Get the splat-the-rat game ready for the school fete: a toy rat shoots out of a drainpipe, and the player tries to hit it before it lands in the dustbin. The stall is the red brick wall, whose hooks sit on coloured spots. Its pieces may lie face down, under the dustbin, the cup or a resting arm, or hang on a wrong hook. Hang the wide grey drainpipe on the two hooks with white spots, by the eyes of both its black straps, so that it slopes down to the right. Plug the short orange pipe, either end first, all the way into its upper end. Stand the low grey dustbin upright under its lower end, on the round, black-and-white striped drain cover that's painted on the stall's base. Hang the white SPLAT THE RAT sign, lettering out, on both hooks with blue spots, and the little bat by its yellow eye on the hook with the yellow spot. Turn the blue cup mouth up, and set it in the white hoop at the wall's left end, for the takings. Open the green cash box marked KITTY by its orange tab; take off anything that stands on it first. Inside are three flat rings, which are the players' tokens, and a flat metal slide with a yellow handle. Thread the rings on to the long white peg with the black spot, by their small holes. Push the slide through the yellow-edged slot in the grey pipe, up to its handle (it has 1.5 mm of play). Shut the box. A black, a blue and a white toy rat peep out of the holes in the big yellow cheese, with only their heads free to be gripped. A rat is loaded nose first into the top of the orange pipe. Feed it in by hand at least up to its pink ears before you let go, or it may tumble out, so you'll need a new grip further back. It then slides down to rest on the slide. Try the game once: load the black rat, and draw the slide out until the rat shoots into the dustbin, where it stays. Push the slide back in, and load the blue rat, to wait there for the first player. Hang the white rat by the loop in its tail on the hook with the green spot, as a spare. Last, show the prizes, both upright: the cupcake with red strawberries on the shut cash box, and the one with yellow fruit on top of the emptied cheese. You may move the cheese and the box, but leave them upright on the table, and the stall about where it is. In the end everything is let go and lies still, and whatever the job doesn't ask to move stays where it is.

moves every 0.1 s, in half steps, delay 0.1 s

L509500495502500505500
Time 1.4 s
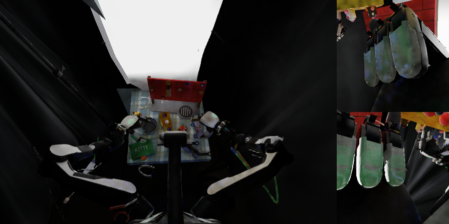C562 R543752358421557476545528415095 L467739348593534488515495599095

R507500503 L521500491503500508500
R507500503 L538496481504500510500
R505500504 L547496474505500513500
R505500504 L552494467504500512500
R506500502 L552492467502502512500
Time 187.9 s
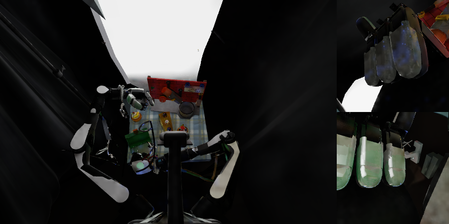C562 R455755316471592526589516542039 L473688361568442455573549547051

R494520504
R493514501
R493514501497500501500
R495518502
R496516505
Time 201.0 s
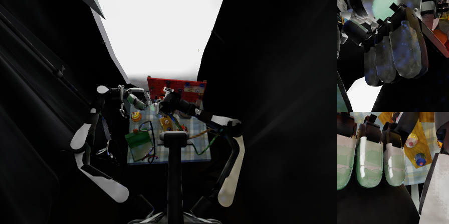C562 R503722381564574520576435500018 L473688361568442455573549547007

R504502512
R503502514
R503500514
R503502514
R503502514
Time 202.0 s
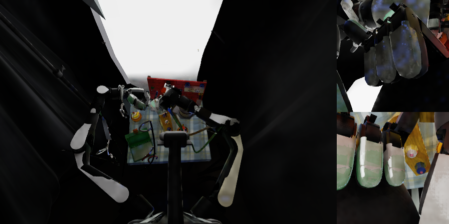C562 R504722387564574520576435500018 L473688361568442455573549547006

hold
hold
R502500501499500497523
R502500501500500500523
R502502501500500500519
R502502501500500500511
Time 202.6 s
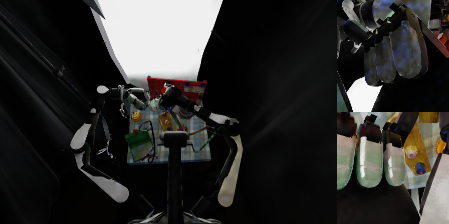C562 R504722387564574519575434500026 L473688361568442455573549547006

R500500500500500500508
R500500500500500500506
R500500500500500500505
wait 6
L493512497508502501500
L485526494515504500500
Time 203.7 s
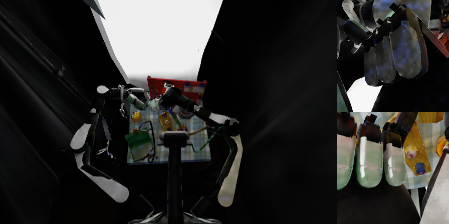C562 R504722387564574519575434500031 L473688361568443454573549547006

R496494490 L475544492524506499509
R491490479 L467558491530506501509
R494482461502504501500 L463564489534508501517
R502476449504508500500 L462562487534508501516
R531480450506512500500 L468554489528506501525
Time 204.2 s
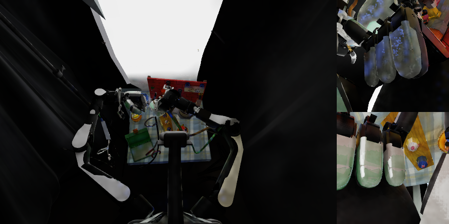C562 R503721382565574518575434497031 L466700358564458435577535554012

R555488456506516500500 L472548490523506501521
R568492465506518500500 L475542492522506500516
R575494470506518500500 L475540492522506500522
R577494471506518500500 L476542490522506500519
R581496473504518500500 L476542490522506500515
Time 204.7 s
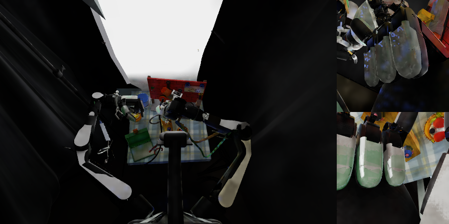C562 R515718373566574512575435484031 L460711356560475424580522556034

R582496473506520500500 L476544490522506500510
R582498473506520500500 L475544492522506500508
R582498473506520500500 L476544490522506500506
R583498472506520500500 L478546491522506500506
R583498472506520500500 L479548489522506500505
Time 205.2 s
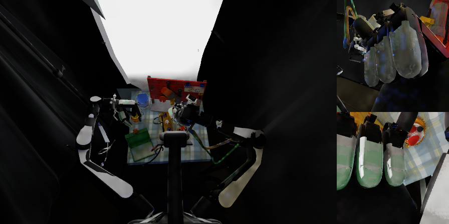C562 R532717366568573506571437470031 L454722354555493417584509554042

R581498471504520500500 L480550490522506500505
R581500471506520500500 L486542492517504501505
R581500471506522500500 L490536492513504501505
R581500471506522500500 L492532492511502500500
R579500472506520500500 L496520494
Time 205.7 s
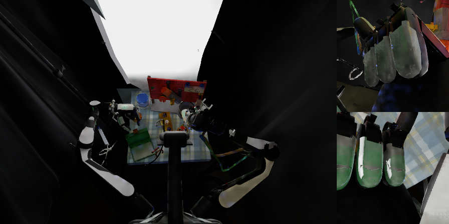C562 R549717360568573499565439456031 L451732352551508414586500551043

R572500473506518500500 L497508497
R562500476504516502500
R550500479502514501500
R539500484502512501500
R529500488502508501500
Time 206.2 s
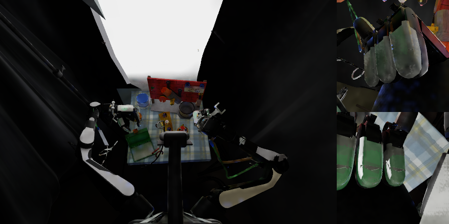C562 R563717355567574493560441446031 L450734352551509414586500551043

R524500490502508501500
R521500491502506501500
R518500492502504501500
R516500492502506501500
R516500492502506501500
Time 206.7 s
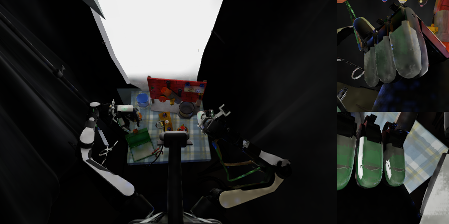C562 R568717353567574491557442442031 L450734351551509414586500551043

R516500493 L500502500
R510500496
R506500496
hold
hold
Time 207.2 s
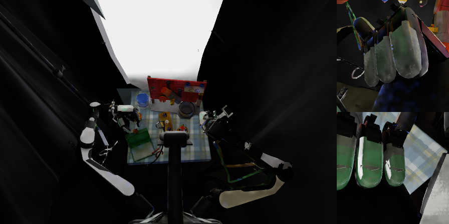C562 R570717352566574490556442440031 L450734351551509414586500551043

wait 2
L503514499
L503524499
L502528496
L502520496
L503514497
